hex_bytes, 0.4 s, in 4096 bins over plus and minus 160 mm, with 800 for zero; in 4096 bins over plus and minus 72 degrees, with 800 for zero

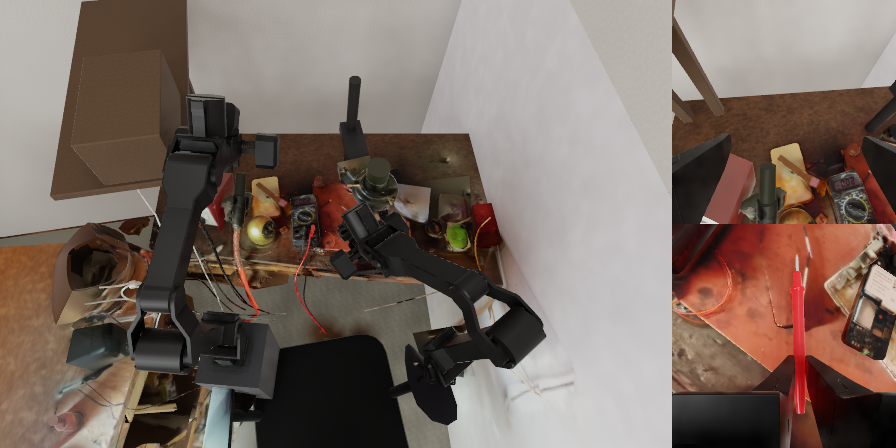R 89 887 423, -8 84 54, 80 -26 54, 5. L -181 650 532, 7 63 77, 100 0 -9, 86. Camera 949, 2 88 47, 100 -2 0

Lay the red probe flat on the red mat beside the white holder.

8477E78AE7307BE8ECFFF800800800800800800000
